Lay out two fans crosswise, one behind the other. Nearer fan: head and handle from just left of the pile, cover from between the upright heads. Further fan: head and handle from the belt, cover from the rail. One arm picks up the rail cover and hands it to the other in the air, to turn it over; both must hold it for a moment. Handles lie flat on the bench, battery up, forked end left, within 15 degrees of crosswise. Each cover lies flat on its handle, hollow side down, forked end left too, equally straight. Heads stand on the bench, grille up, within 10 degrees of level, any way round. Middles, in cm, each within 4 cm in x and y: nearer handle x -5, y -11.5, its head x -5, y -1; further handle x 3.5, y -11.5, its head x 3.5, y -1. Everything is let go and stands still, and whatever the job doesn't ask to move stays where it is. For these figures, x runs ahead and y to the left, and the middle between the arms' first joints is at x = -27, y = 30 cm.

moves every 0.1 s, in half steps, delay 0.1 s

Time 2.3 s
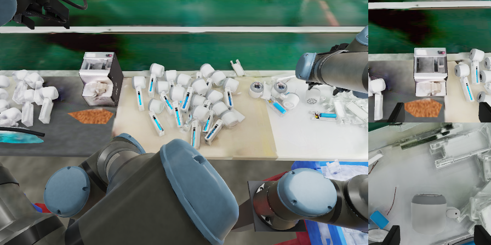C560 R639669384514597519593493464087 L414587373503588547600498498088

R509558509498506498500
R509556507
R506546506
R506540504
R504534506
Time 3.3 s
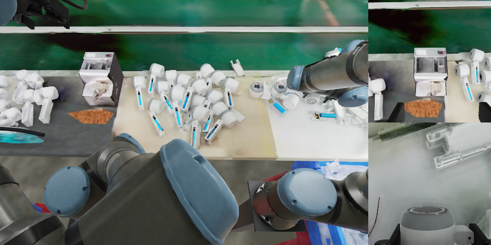C560 R641685386516597518592492461078 L414587373503588547600498498088

R500500500500500500460
R500500500500500500460
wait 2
R500476500
R500454500
R495436512
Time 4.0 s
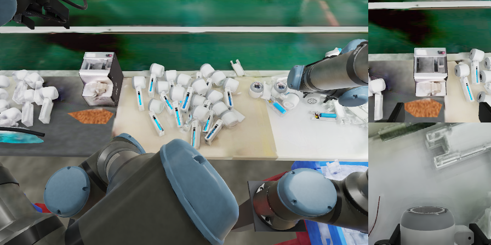C560 R641683386516597517592492461078 L414587373503588547600498498088

R490438521
R475460542502496500490
R468484555502494502490
R470520551502494502490
R479540538500496500490
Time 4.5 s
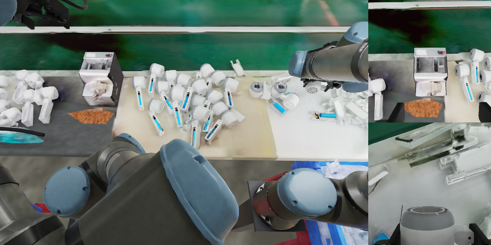C560 R638674392515597518593493463078 L414587373503588547600498498088

R489550517
R495546508
R498536500
R498528500
R498516500
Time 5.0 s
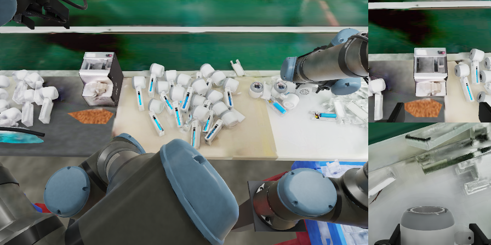C560 R635683397515597519593493465078 L414587373503588547600498498088

R500508500
R500504500500500500514
R500502500500500500510
R500502498500500500510
R500500498500500500507
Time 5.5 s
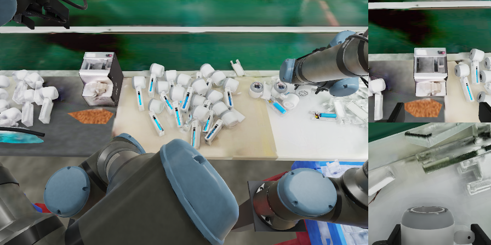C560 R635684397515597519593493465084 L414587373503588547600498498088

hold
hold
hold
R500500504512500499500
R500500506526498498500
R501500508540498497500
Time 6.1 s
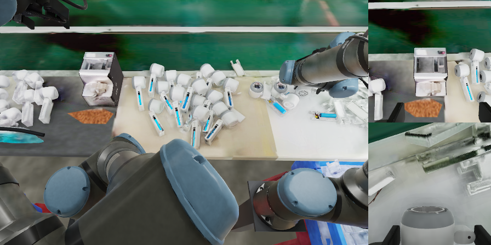C560 R635684398515596523593494464087 L414587373503588547600498498088

R503502508544498497500
R502504506540500497500
R502504504534498497500
R500504502518500499500
R500504500506500500500
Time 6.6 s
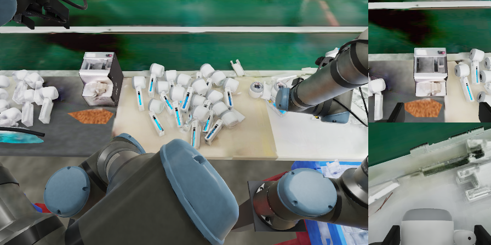C560 R636684399517585550594502465087 L414587373503588547600498498088

R498502498498500502460
R498500500500500500460
R500498500500500500460
R500500502500500500460
R500502500500500502460
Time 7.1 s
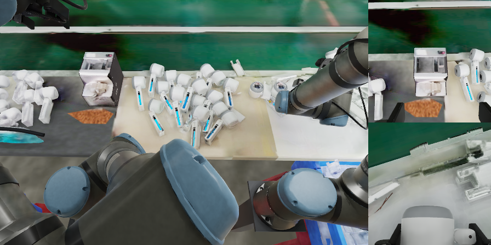C560 R636684399517584552594503465077 L414587373503588547600498498088

R500500500500500500460
hold
hold
hold
hold
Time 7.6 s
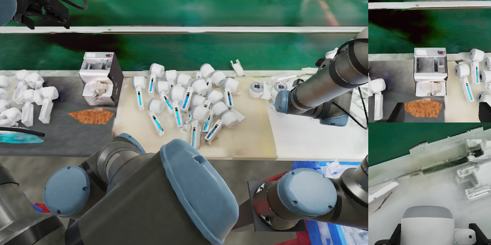C560 R636685399517584552594503465077 L414587373503588547600498498088

R498476500
R498452498
R480424479497506516490
R465414461494512529490
R443424432490522549490
R429444417484526555490
